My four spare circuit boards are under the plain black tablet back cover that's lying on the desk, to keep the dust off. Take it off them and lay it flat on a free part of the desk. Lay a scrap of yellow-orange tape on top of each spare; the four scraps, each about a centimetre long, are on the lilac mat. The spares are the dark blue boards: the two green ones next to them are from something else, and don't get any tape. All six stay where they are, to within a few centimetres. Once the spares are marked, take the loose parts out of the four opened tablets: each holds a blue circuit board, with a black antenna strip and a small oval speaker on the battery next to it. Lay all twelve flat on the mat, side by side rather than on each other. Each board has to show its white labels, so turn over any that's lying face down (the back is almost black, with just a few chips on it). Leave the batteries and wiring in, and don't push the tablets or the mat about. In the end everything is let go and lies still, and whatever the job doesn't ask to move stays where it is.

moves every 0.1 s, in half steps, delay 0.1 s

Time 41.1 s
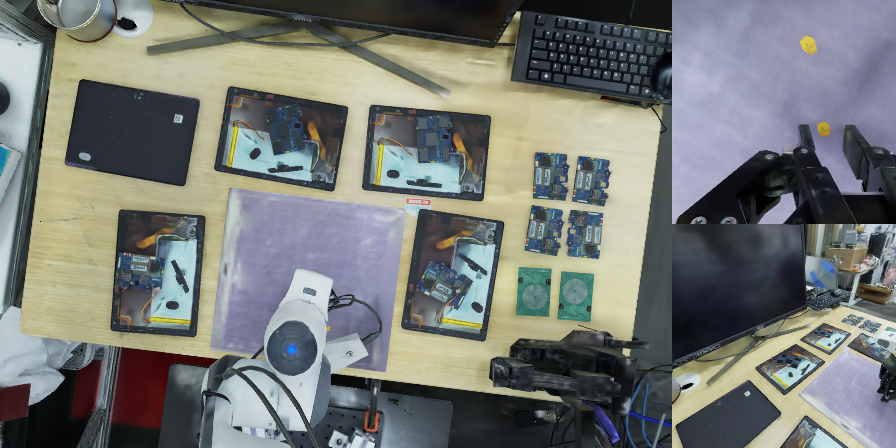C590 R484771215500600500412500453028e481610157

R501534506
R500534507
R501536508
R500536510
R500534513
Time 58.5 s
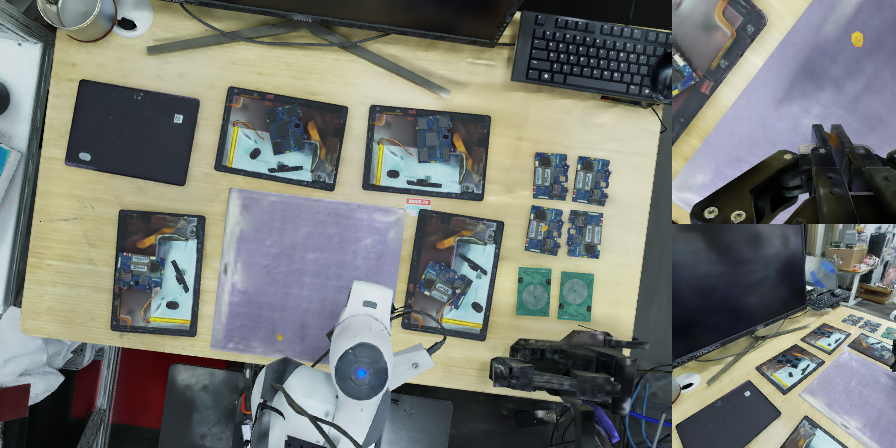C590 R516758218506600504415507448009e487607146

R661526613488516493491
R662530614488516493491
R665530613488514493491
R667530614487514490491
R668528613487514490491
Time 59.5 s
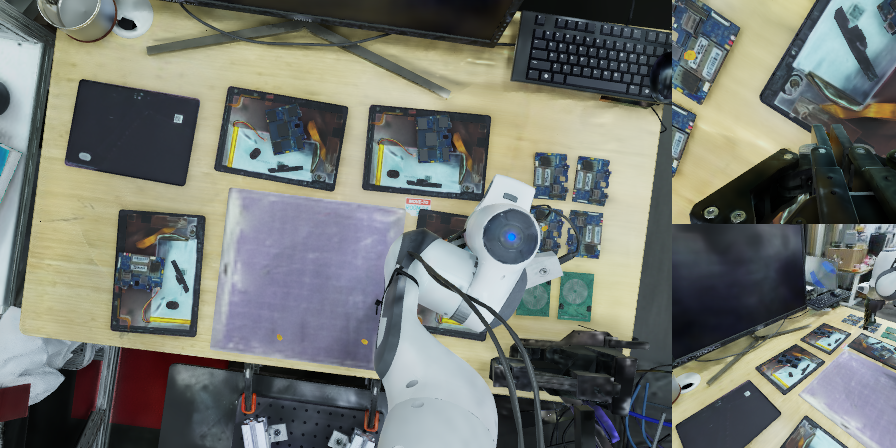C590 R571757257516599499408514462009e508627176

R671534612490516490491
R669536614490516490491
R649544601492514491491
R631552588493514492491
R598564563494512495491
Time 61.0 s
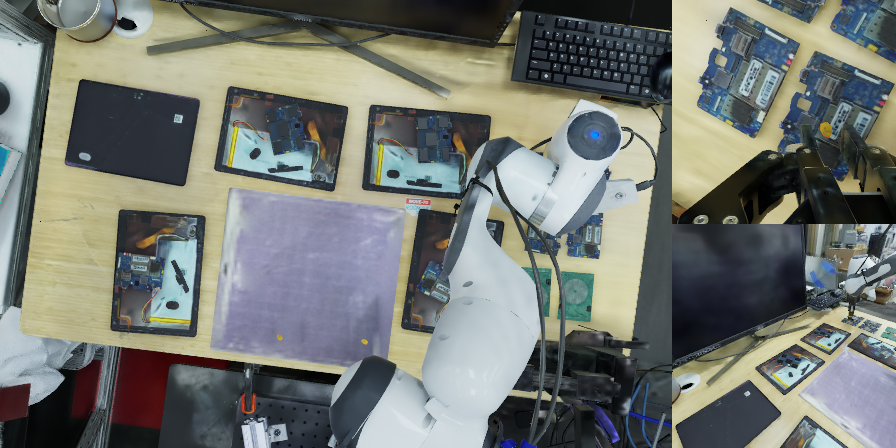C590 R604767282524597494407521469025e523662194

R511492488496506502500
R487484470498506503500
R461480448498504506500
R415484409498504509500
R380486380500502510500
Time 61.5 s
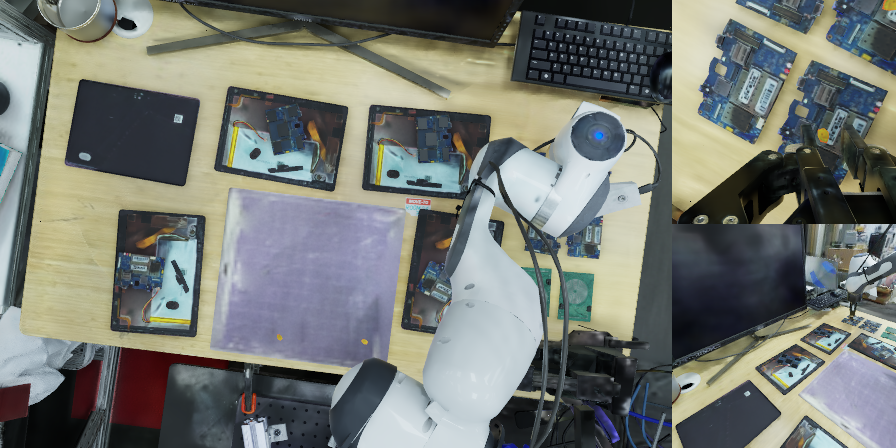C590 R603766278522597492407519470025e521656192

R351490356500502510500
R331490339499500512500
R320494323499500512500
R319498315499500512500
R322496317500498510500
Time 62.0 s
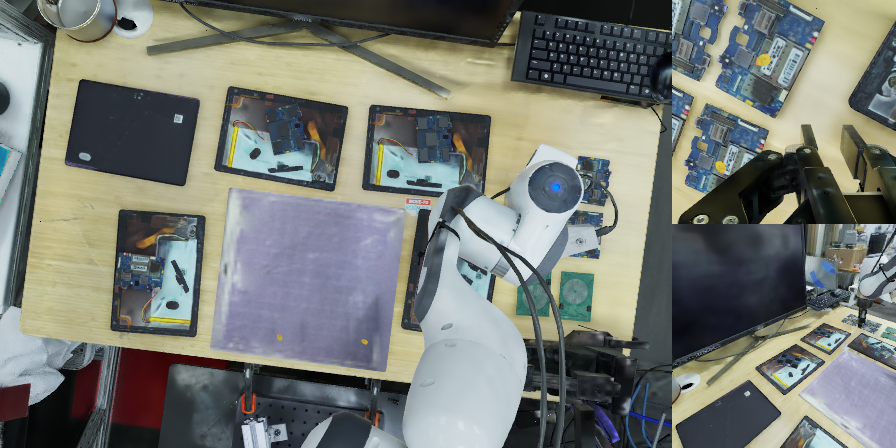C590 R579766257516598492406513469025e512634183

R329490325501498508500
R333484333501498508500
R338482339504498508500
R340482343504496508500
R342482347505496506500
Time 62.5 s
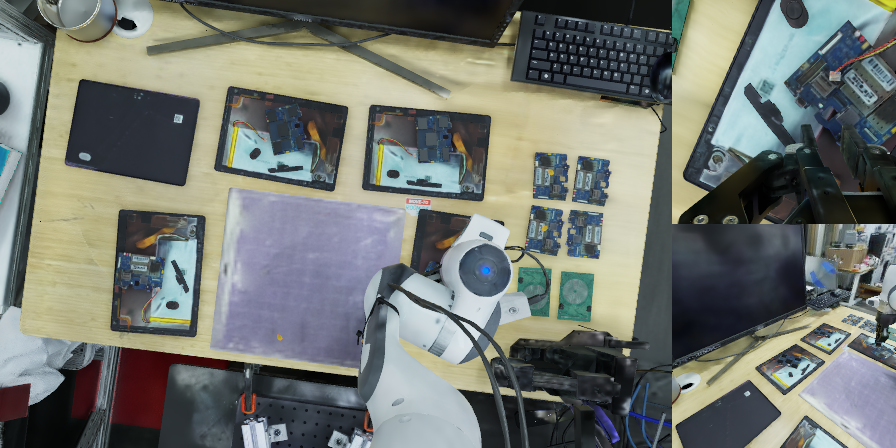C590 R550766228509599491405505468025e501618167

R343482350505496506500
R343482353505496506500
R351486361505498506500
R360490370506498505500
R396504405508500503500
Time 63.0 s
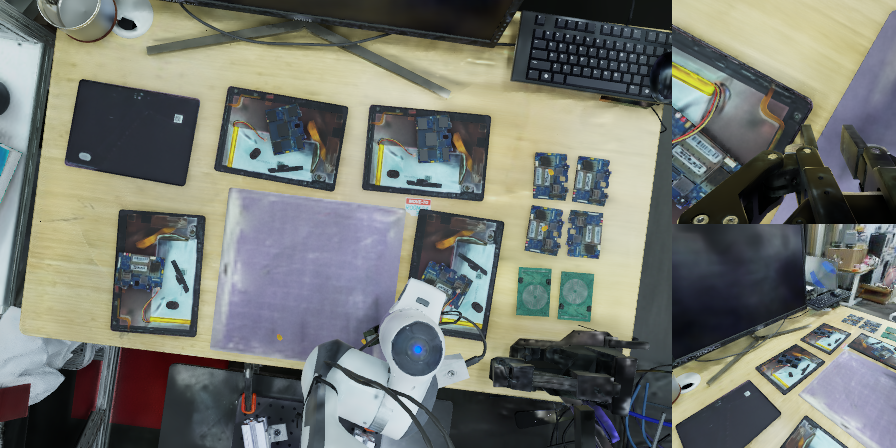C590 R524767203503599490406499466025e492609152

R428514436507500500500
R460518467507500500500
R480520487
R488514499
R493510502
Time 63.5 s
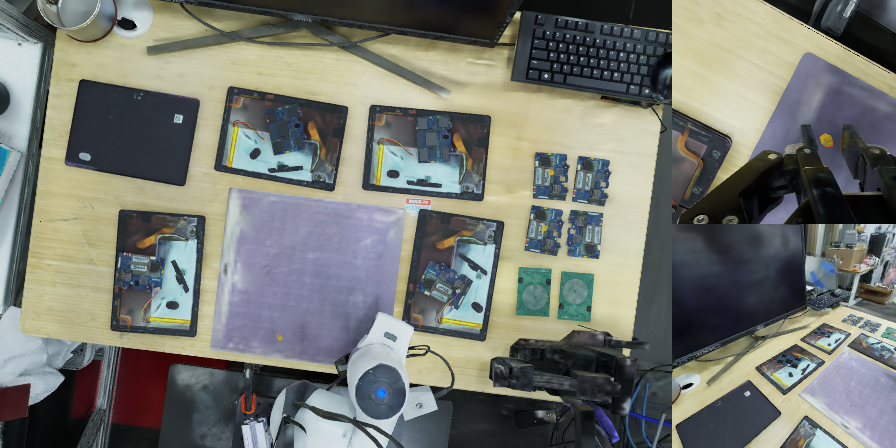C590 R515769194502600492406499465025e489607146

R494508505
R494506505
R494506505
R494506505
R493506502
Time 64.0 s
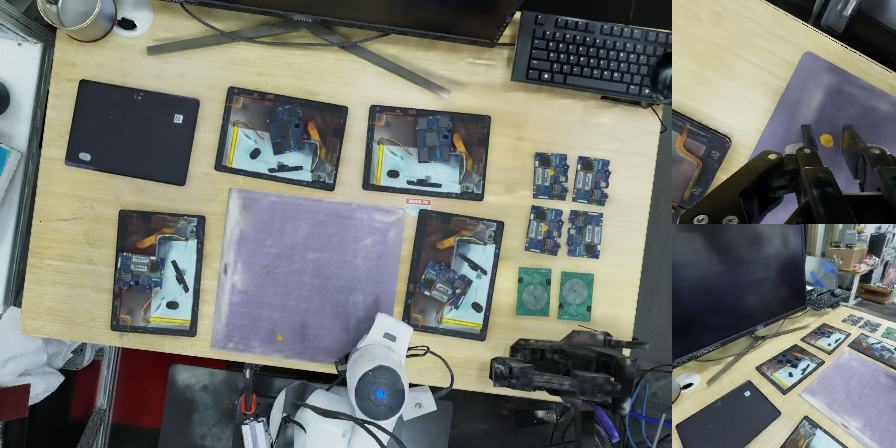C590 R515769195502600493406500465025e490607147

R494504501
R496502499
hold
hold
hold
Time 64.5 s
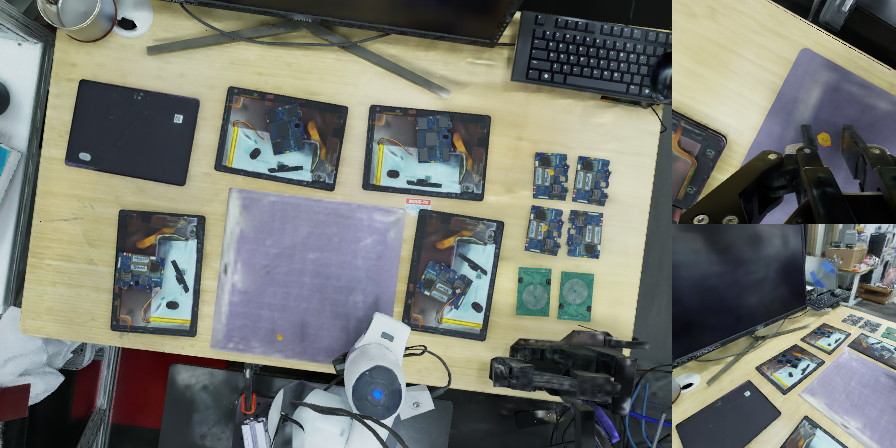C590 R514770195502600494406500465025e490607148

hold
R500504503
R500510507498502499500
R500512507
R500516507
R502520507
R505520506
R507522508
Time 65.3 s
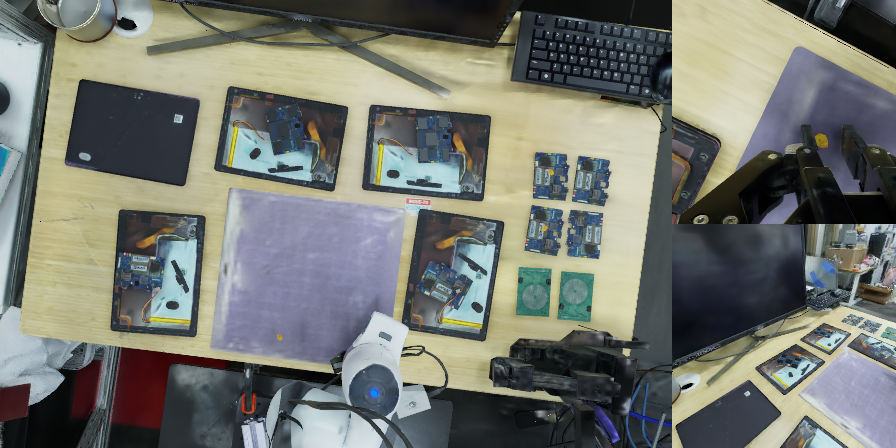C590 R513772195502600494406500467025e490608151

R507522508
R508522509
R508524509
R500500500500500500500
R500500500
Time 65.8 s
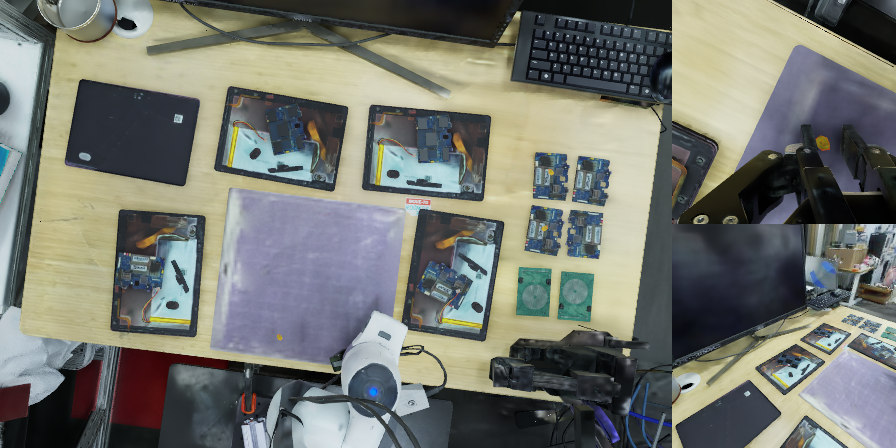C590 R513773195502600494405500467025e491609153

hold
hold
hold
R502500497500500500491
R504502498500500500491
R502502497500500500493
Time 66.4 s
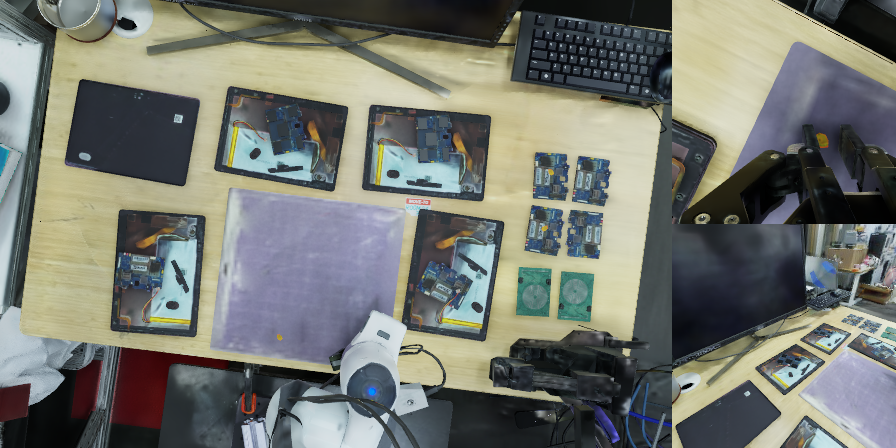C590 R513773195502600495405500468016e491609153

R502502497
R502502497
R502502497
R502502497
R502502497
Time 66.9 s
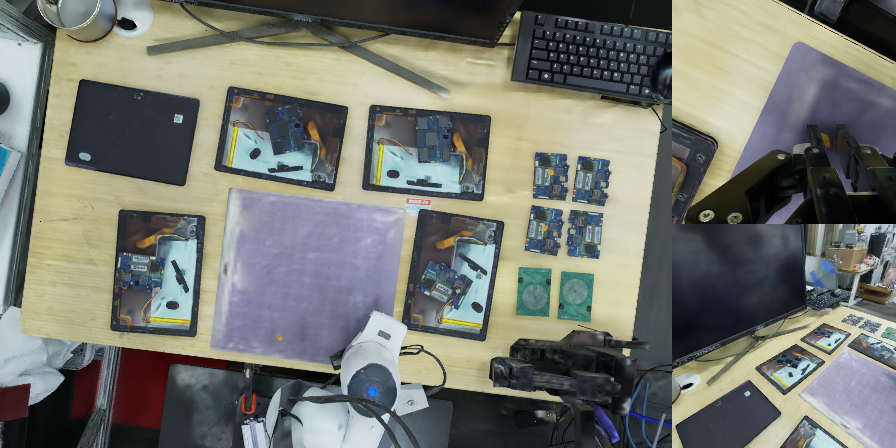C590 R513773195502600495405500468016e491609153

R502502497
R502502497
R501516496
R501518496
R501518496497500500484
R501516498497500500484
R500514497497500500488
R500512497497500500491
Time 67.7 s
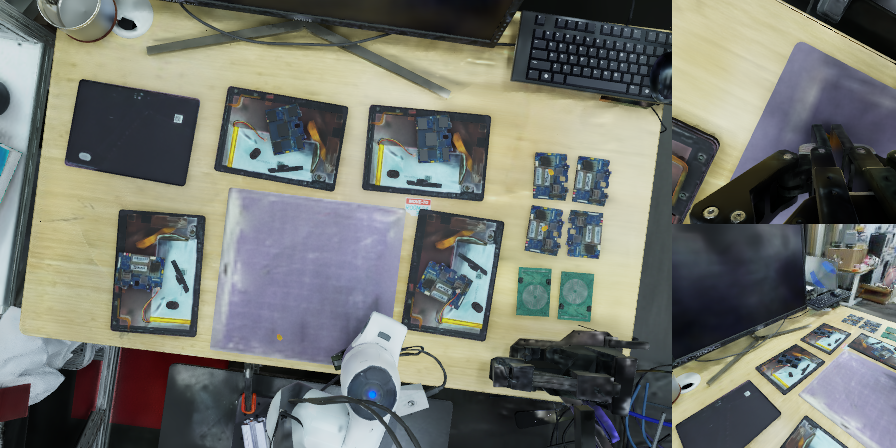C590 R513773196503600496406501467009e491609152

R500512497497500500491
R500512497497500500491
R500510497
R500510497
R500500500500500500491
hold
R500498500
R500496500
R498494499
R498492499
R498492499
R498492499
R498492499
R498492499
R498492499
R498492499
R498492499
R498492499
R498492499
R498478499
R498464499
R512438507500508497491
R526414515500516497491
R570412540499540492491
R611420563500562487491
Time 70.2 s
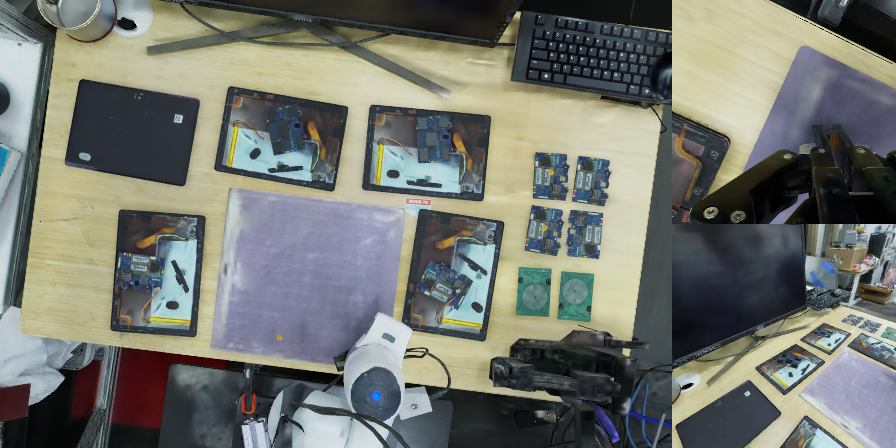C590 R517767197503600495403502474009e490607148

R643442579499578482491
R660466587497586480491
R665484591498590479491
R668500593498590479491
R671508595500592480491
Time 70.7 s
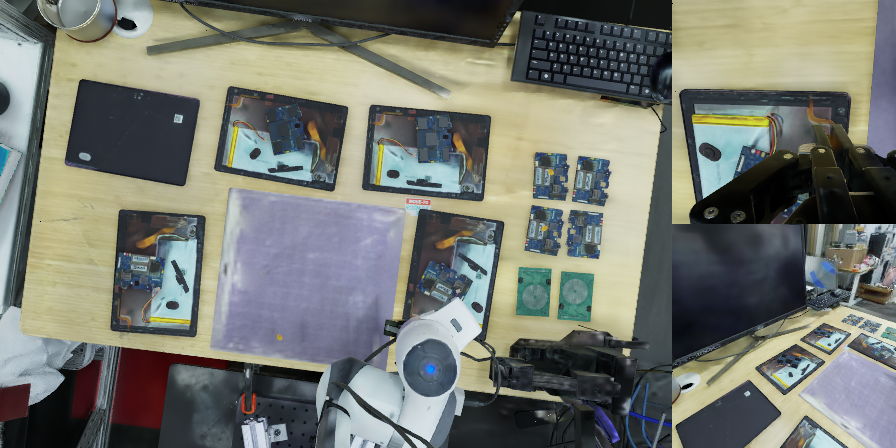C590 R544759210513599494405514527009e495609150

R673508596501592478491
R674506598502592477491
R673504602504590475491
R671502605505590474491
R667500607506590472491
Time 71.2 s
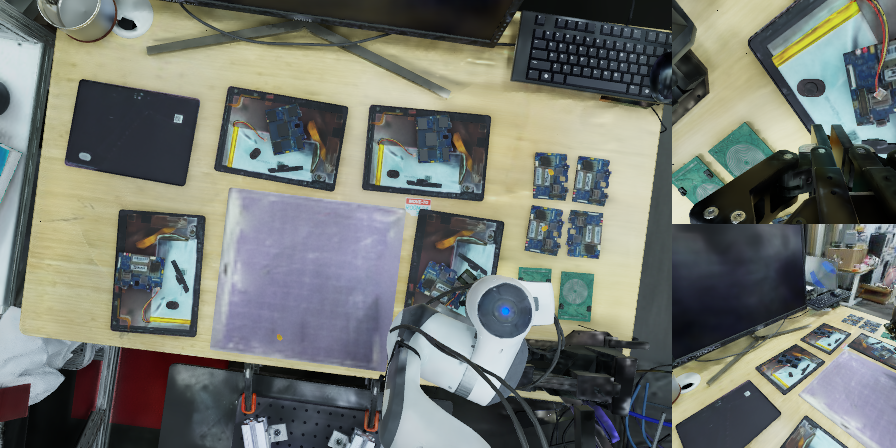C590 R576760224521597490438521576009e506619166

R665498611509590472491
R662498614512590471491
R661498615514588471491
R660500617516586472491
R640506607515574474491
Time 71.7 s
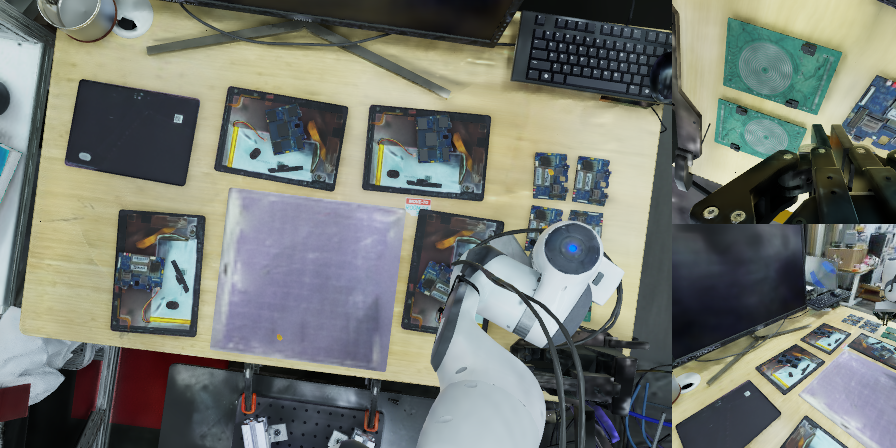C590 R607761239531594484493519598009e514634181

R619510599514564478491
R579522581509544484491
R549526569506530489491
R522524554504518495491
R506518542501510498491
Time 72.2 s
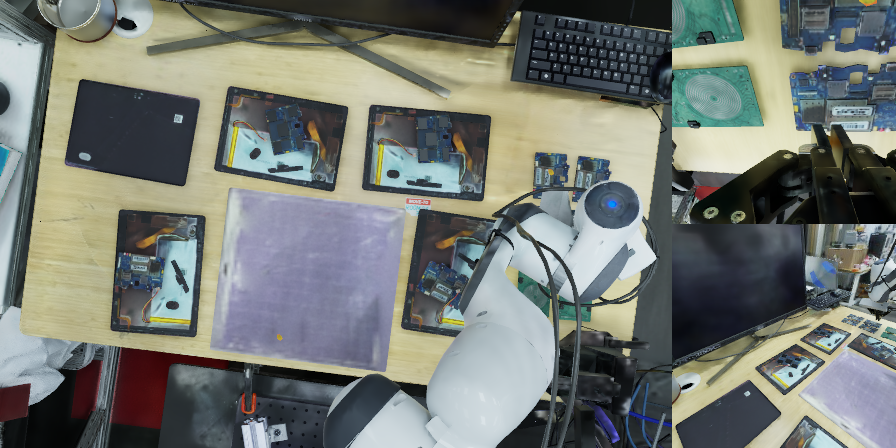C590 R624767248536591481523511597009e520651191

R499508534500506500491
R494500531
R491490528502504501516
R491484528502504501516
R491480526502502501515
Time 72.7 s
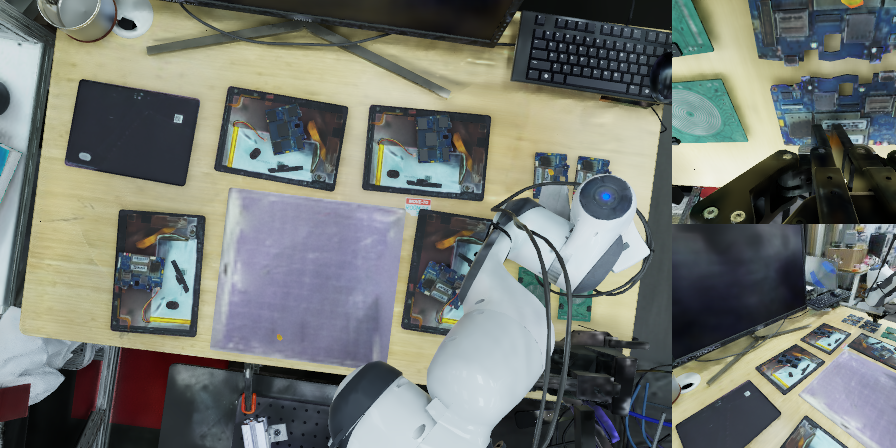C590 R625771248537591480524511596018e521656193

R491478526500502503507
R490464527
R490450527
R462442514498492506500
R431438496493482510500
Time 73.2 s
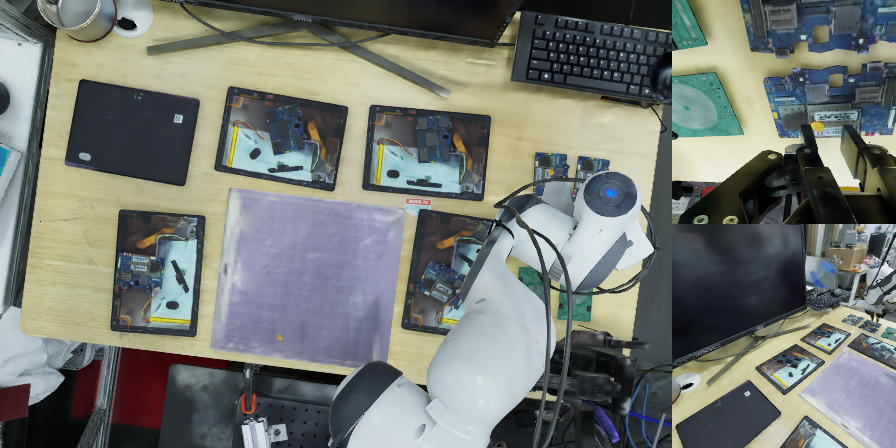C590 R625768250537591481525510596025e520654192

R379442472487466518500
R334444451483452522500
R305448434481442526500
R288452426482436527500
R280456420484434528500
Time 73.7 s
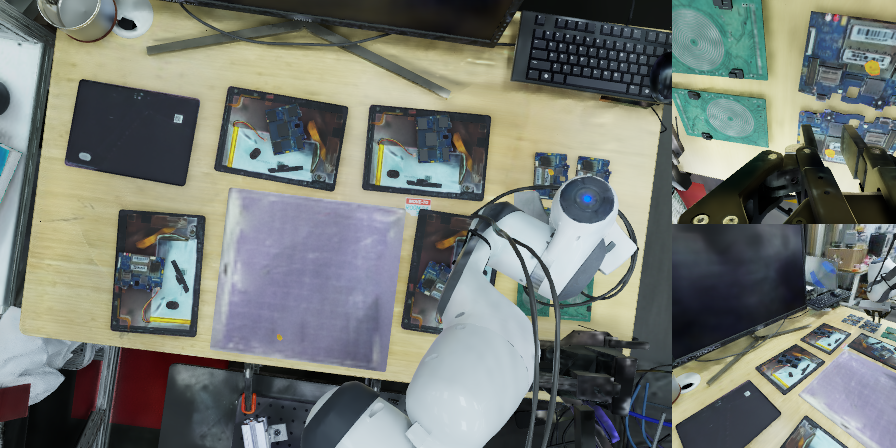C590 R605763245532593479499522598025e512641187

R278458419486432529500e428358389
R281460419487430528500e434370381
R285460420490430527500
R291462419492430527500
R293464420492430527500
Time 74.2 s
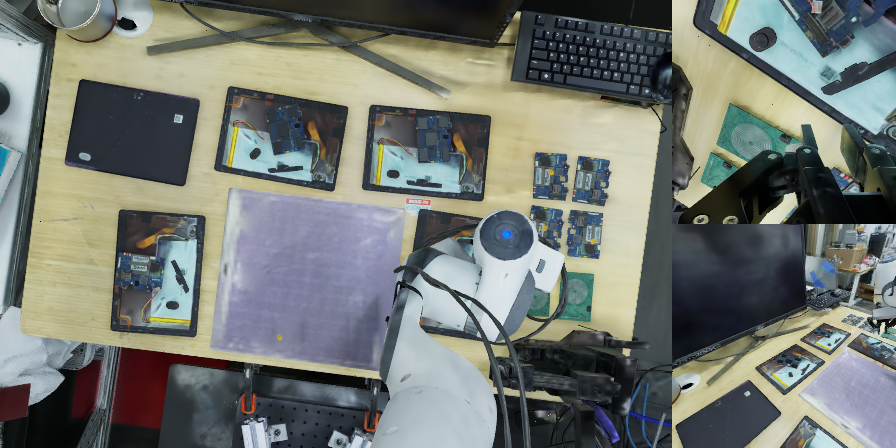C590 R569761232523595480458529586025e501622174

R297470421494430525500
R299472422494428525500
R303476423495428524500
R306480422498428523500
R307484424498430523500
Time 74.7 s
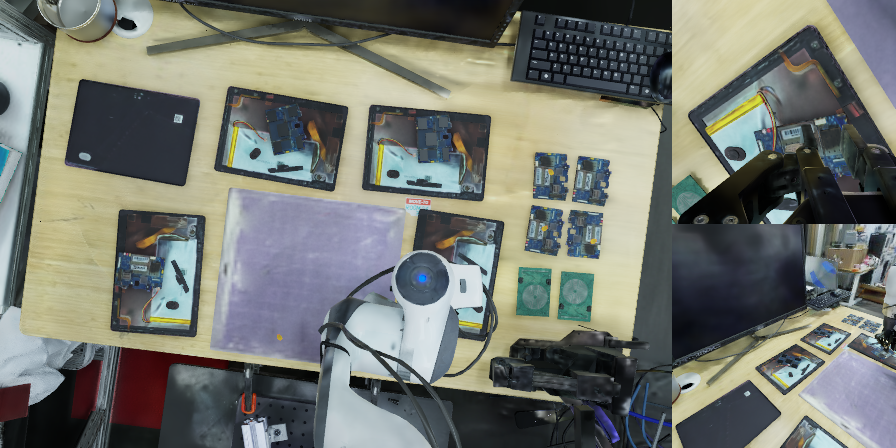C590 R534760219516597481423524559025e492611159

R307486424499430524500
R307490424501432526500
R309492425502432524500
R311494426504432525500
R313494426505432524500
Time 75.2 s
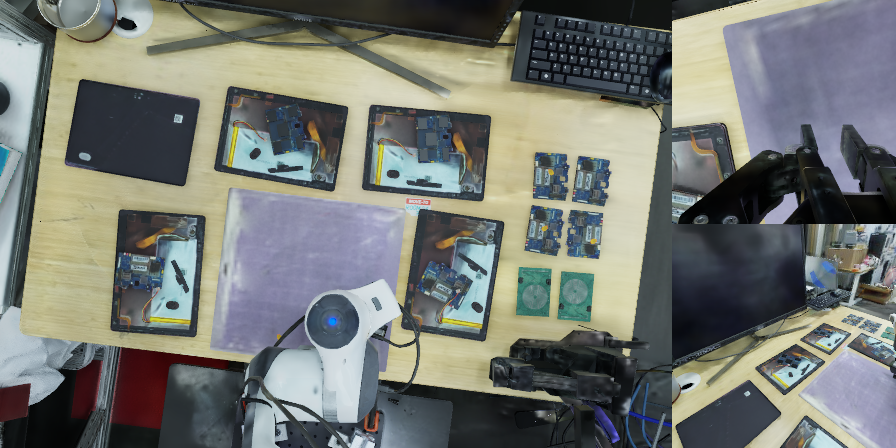C590 R500762206509598482403513522025e484607147

R327502431505436524500
R341512436504440521500
R389522455506456515500
R430532470506470509500
R468530486505484506500
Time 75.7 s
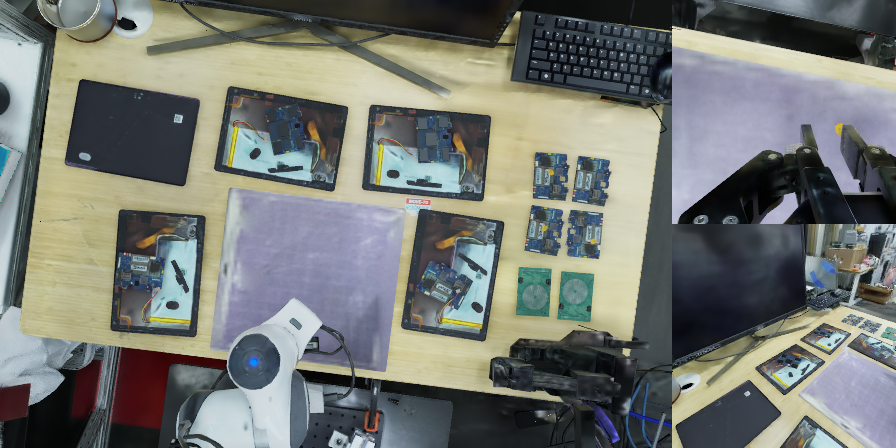C590 R474766196504599485401502490025e479606142

R485528494504490505500
R491520498502494504500
R491512498502496504500
R492504501
R490500503
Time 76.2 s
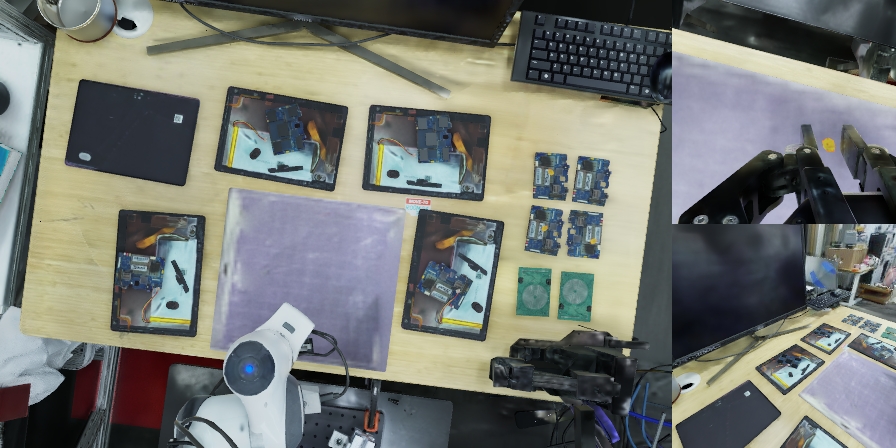C590 R473769195503599485401501488025e478606146

R490498503
R490498503
R492498501
R494498501
hold
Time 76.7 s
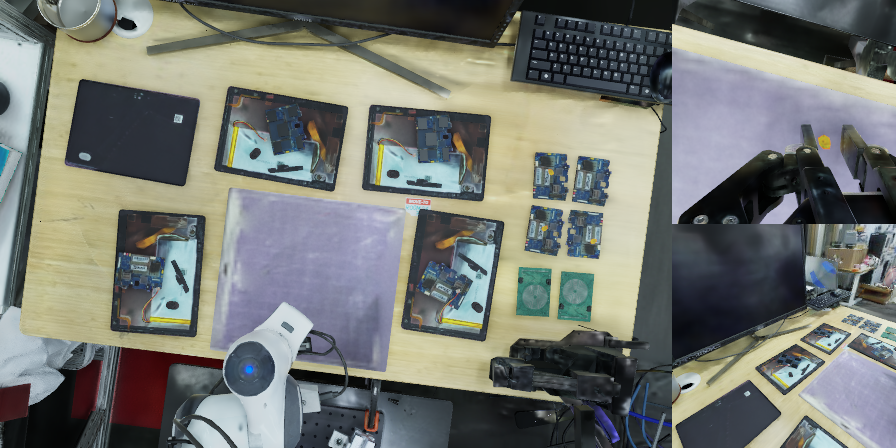C590 R472769196502599486401500486025e478606146

hold
hold
hold
hold
hold
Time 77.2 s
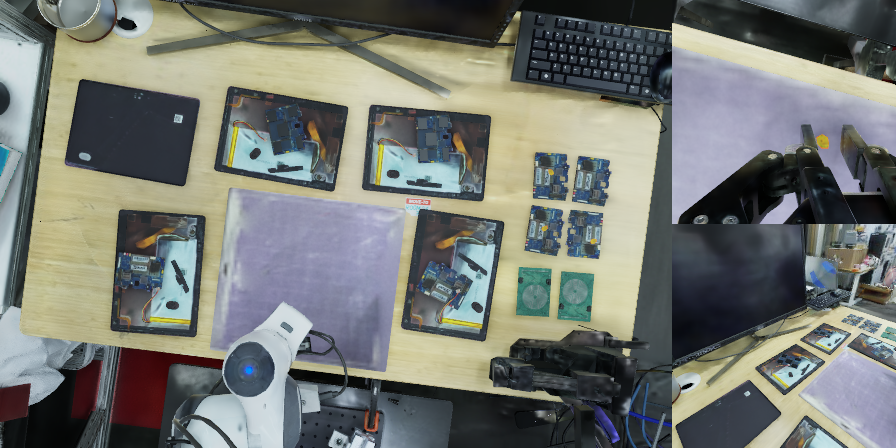C590 R472769196502599486401500486025e478606146

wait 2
R499502504
R498508506
R497510508
R498516506
R498522503
R498526503
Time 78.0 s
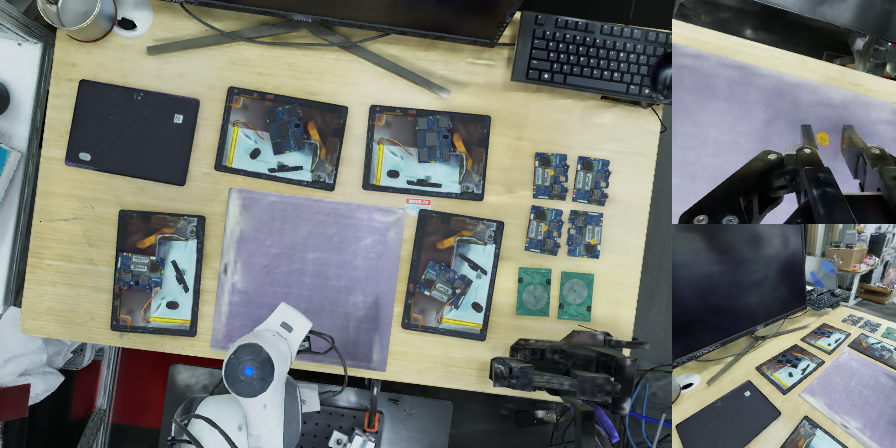C590 R472770196502599487401500486025e477607147

R498528503
R498530503
R499528504
R498528506
R497530508
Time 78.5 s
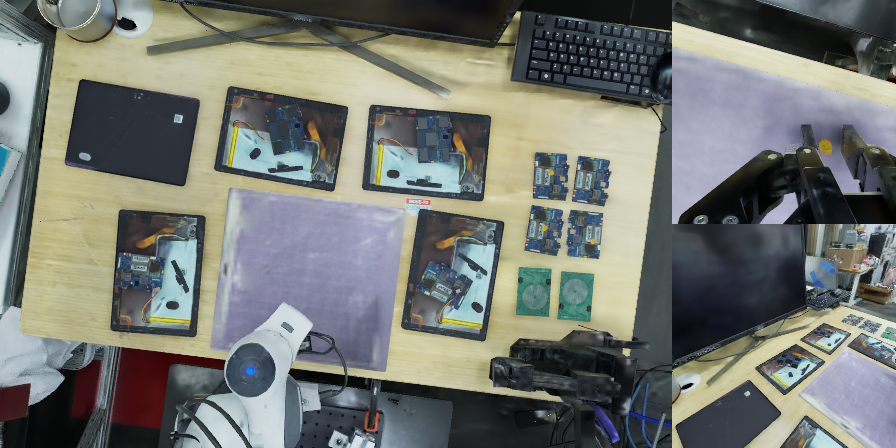C590 R472773195502599487401500486025e477608151

R498528509
R500500500500500500500
hold
R500498500
hold
R500498500500500500491
R500500500500500500491
R500500497500500500494
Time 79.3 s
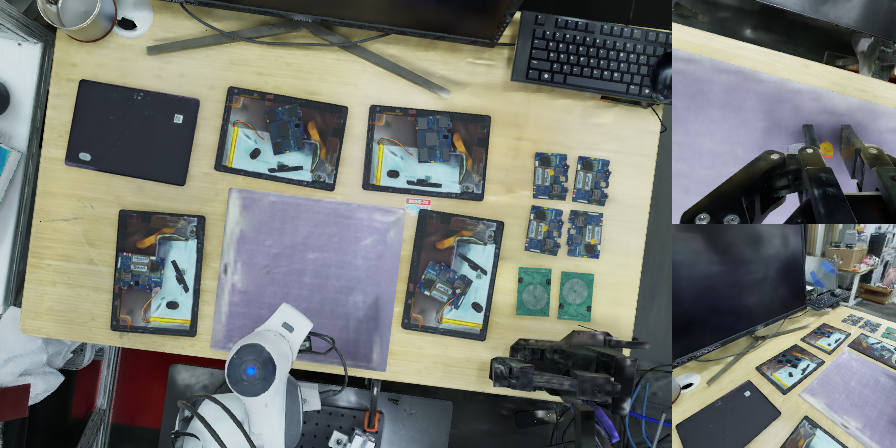C590 R472773196502599488401500486016e477608152

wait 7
R498508499
R498510499
R500510500500500500484
R500508500498500499484
R500506500498500499488
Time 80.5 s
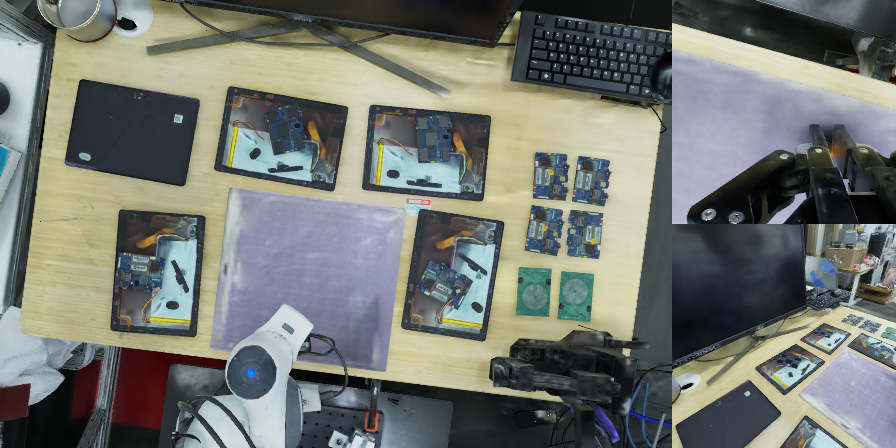C590 R472773195502599488401500486008e477608152

R499506502498500499493
R499506502498500499493
R499508502498500499493
R499508502
R499510502
R500500500
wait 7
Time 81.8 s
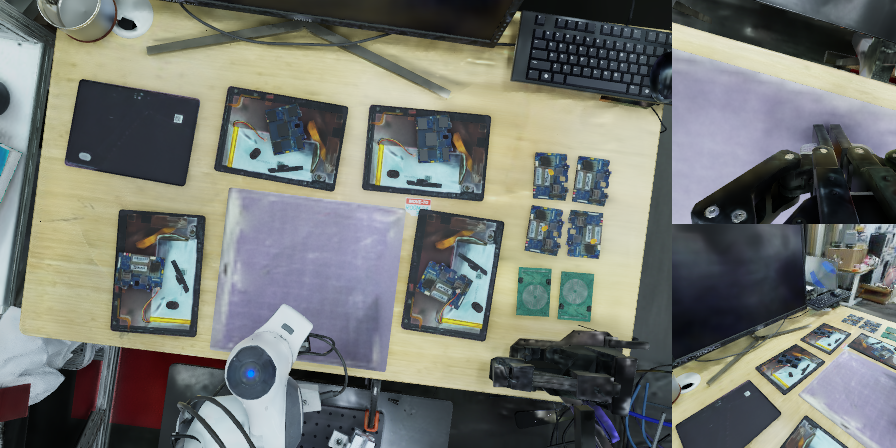C590 R472773195502599488401500485008e477608151

R500486500
R500472500
R516444509501504498493
R530418520502508497493
R580418547506520492493
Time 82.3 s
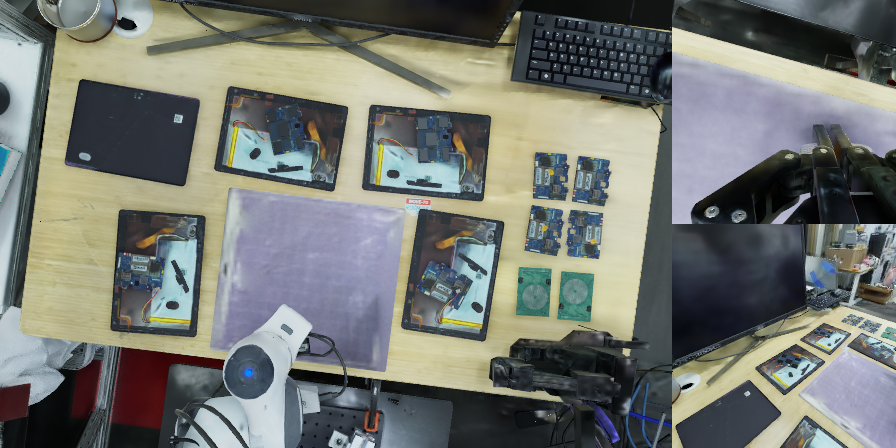C590 R472770195503599487401501487008e478607148

R624428568508530486493
R658450583510536483493
R674472588510540480493
R675488590508542479493
R673500592507542480493
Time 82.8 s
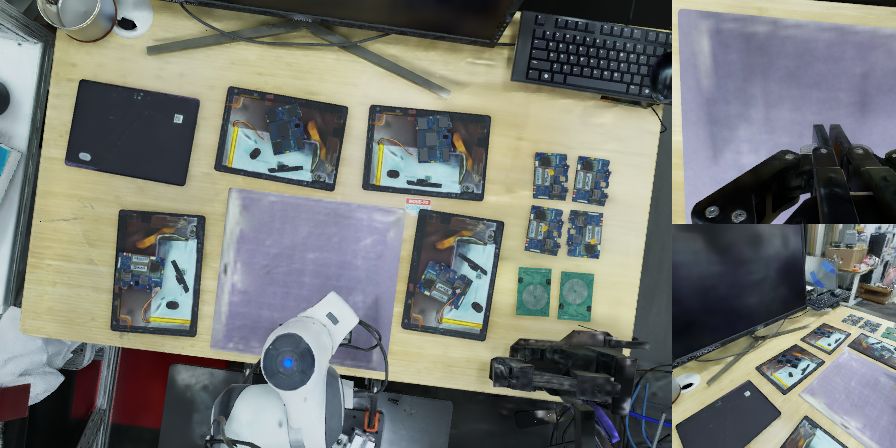C590 R498760209511599494401512508007e483606142

R671508595507542480493
R673514599507542480500
R675516600510542480500
R500500500500500500500
R500500500500500500500
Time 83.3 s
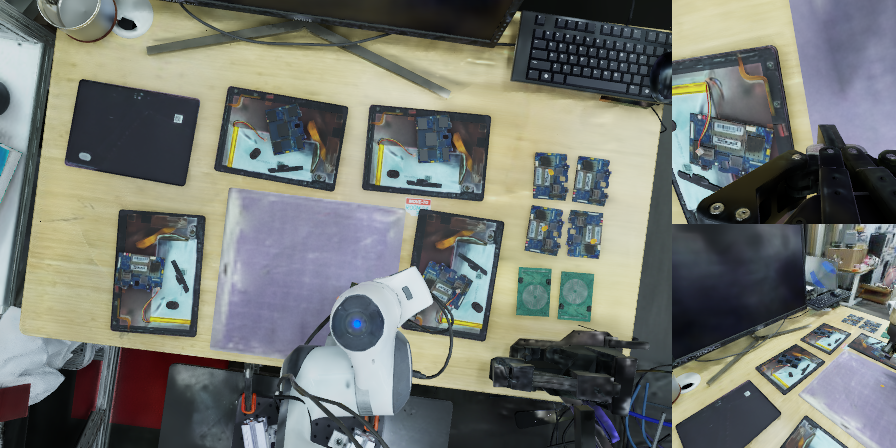C590 R527759223521598495408521532000e489608152

R474496488
R496488499
R502486501
R502488501
R500490500
